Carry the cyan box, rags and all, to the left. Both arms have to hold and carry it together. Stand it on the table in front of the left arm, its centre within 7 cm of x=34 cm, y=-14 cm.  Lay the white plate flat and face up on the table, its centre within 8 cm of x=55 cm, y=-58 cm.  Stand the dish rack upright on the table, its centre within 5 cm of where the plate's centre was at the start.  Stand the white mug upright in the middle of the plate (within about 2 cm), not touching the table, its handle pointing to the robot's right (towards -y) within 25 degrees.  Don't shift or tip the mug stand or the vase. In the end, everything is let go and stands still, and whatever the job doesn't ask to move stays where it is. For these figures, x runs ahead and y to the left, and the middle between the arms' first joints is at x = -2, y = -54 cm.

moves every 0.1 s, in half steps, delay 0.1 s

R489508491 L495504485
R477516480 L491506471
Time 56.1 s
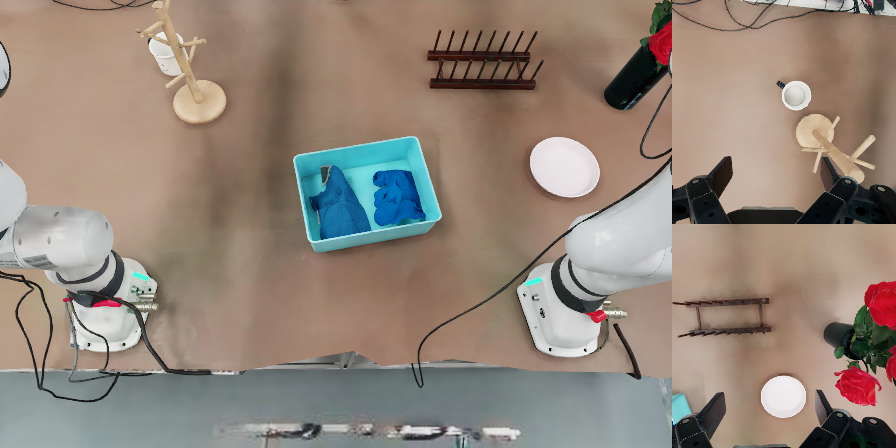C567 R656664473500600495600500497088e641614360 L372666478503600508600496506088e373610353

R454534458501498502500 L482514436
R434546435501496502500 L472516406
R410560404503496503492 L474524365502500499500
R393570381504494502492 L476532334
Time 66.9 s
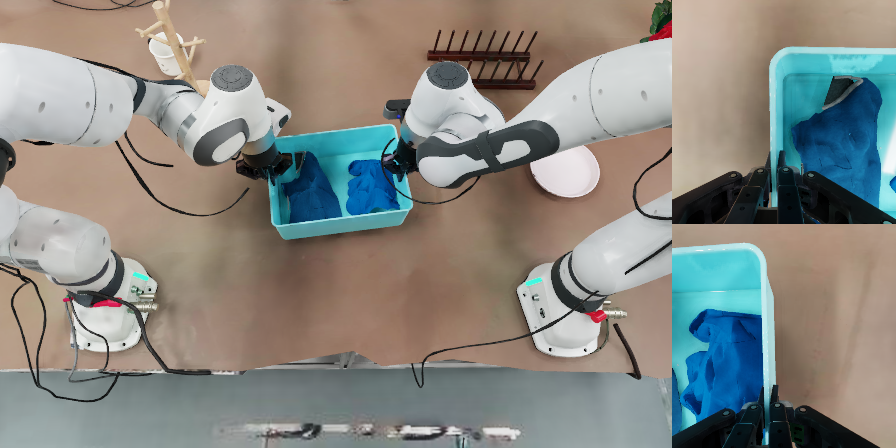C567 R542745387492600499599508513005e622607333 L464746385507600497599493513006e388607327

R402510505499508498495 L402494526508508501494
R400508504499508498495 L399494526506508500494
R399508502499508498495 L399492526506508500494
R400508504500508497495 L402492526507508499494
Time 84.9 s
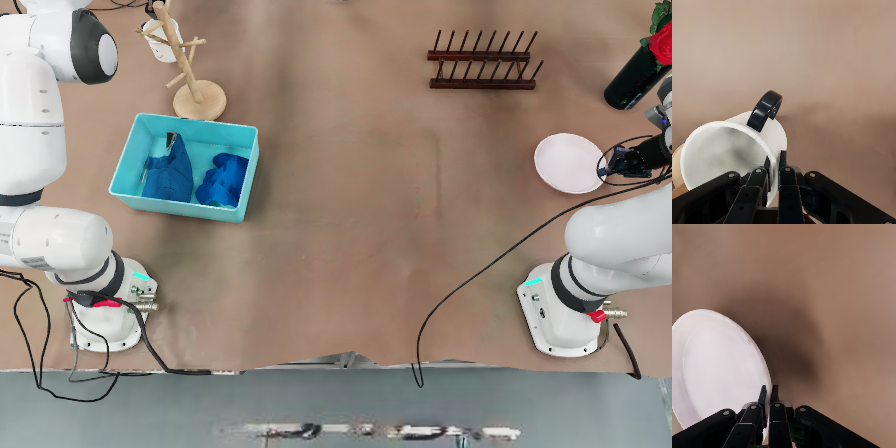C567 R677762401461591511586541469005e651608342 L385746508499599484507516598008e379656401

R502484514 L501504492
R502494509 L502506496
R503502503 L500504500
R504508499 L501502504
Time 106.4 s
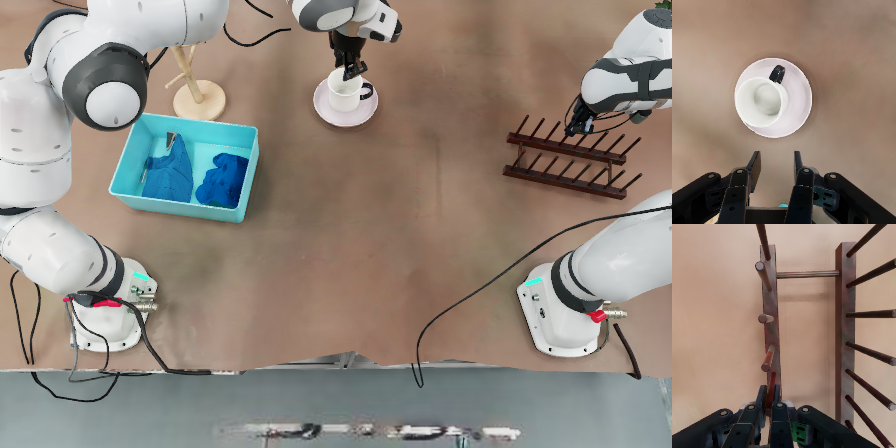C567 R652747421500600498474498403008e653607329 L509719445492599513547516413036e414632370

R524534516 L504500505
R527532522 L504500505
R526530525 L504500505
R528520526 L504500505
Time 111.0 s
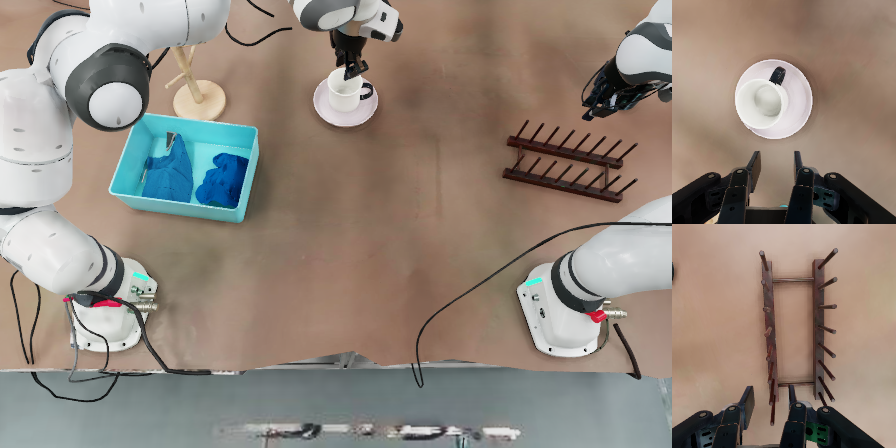C567 R653724421494600500473498404036e660609311 L509719445492599514548516413036e415633370

R522498507501502486500
R522500507501502486500
R519500507500502487500
R519500507500502487500
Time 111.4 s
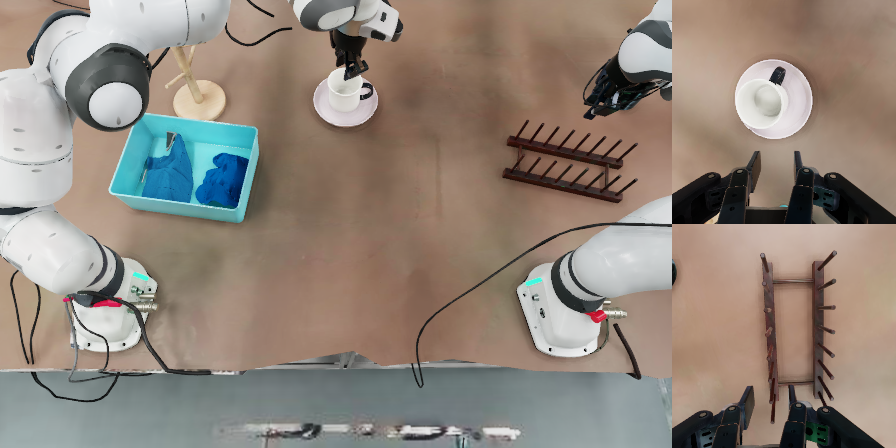C567 R653723421495600500473499404036e660610311 L509719445492599514548516413036e415633370

R516500507499502490500
R512502505499502493500
R510502505
R505504503
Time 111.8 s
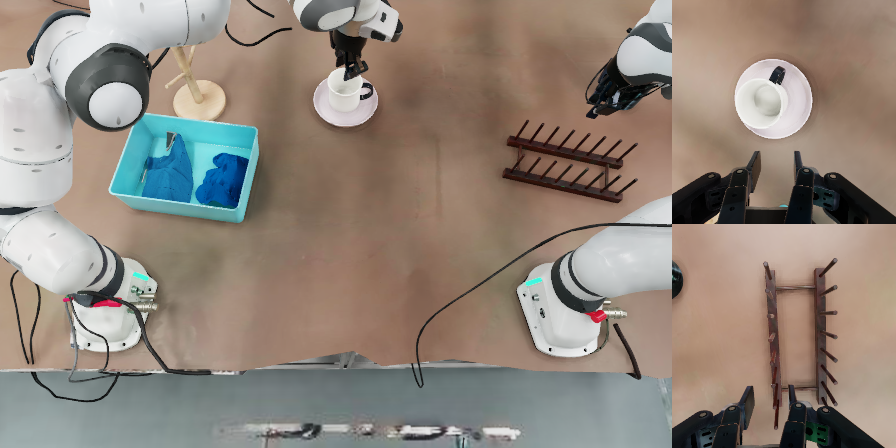C567 R654723422498600501473500404036e660610310 L509719445492599513548516413036e415633370

R505504503
R503504503
R503504503
R503504503
R501504502
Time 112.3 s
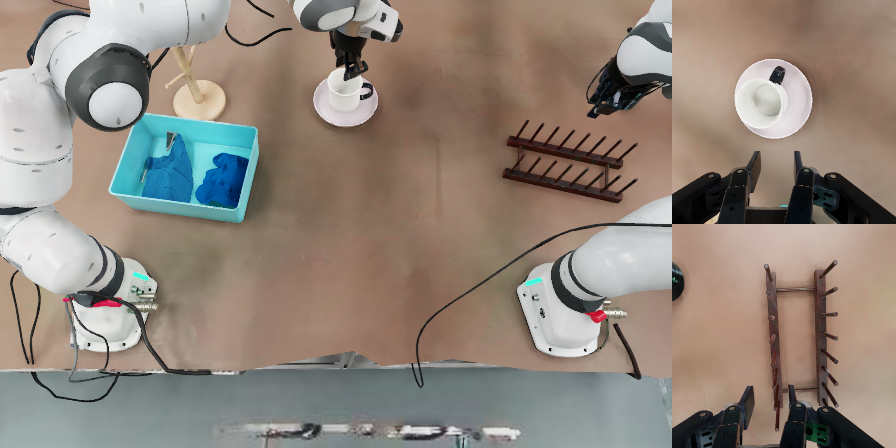C567 R655723422499600500472500404036e660609311 L509719445492599513548516413036e415633370

hold
hold
hold
hold
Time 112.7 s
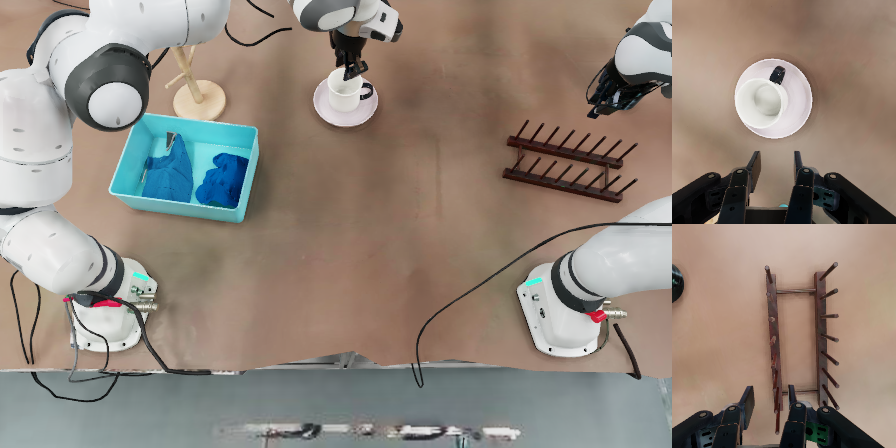C567 R655724422500600500472500404036e659609312 L509719445492599514547516413036e415633370

hold
hold
hold
hold
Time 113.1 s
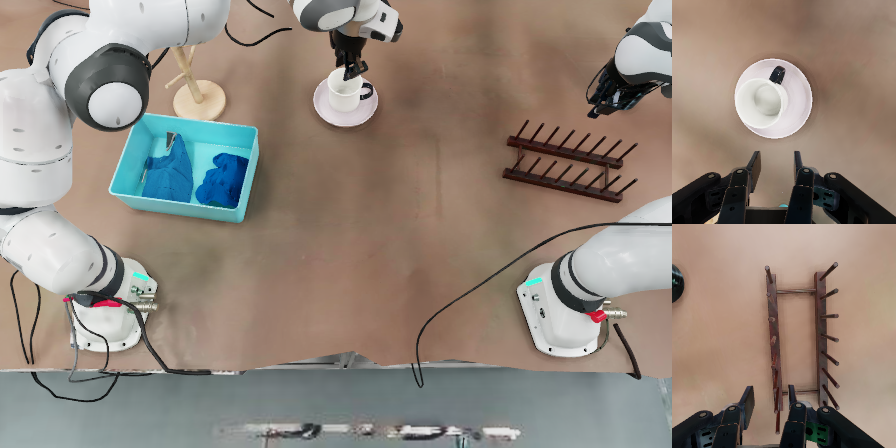C567 R655724422500600500472500404036e659609312 L509719445492599514547516413036e415633370

hold
hold
hold
hold
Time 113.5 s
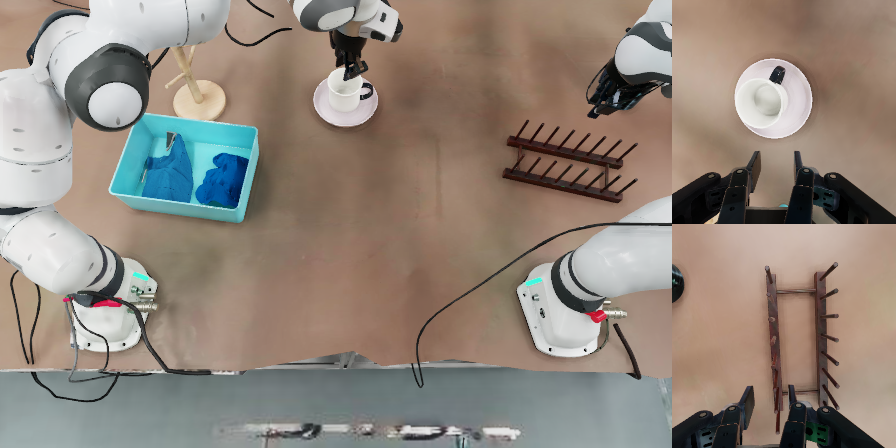C567 R655724422500600500472500404036e659609312 L509719445492599514547516413036e415633370

hold
hold
hold
hold
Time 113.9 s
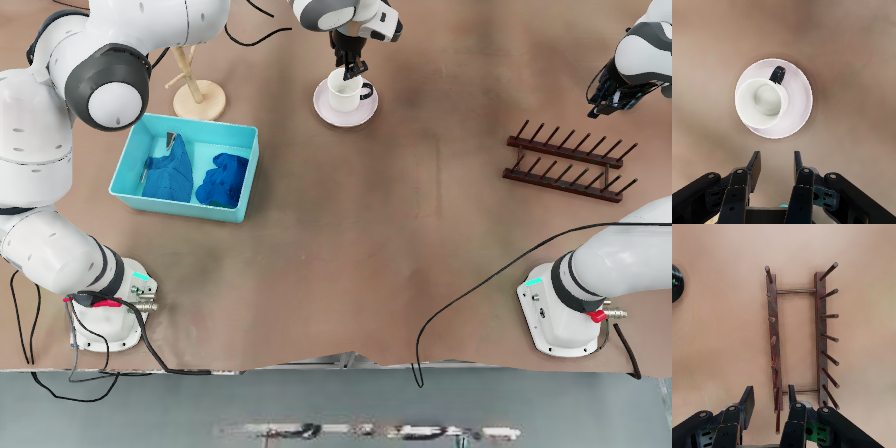C567 R655724422500600500472500404036e659609312 L509719445492599514548516413036e415633370

done
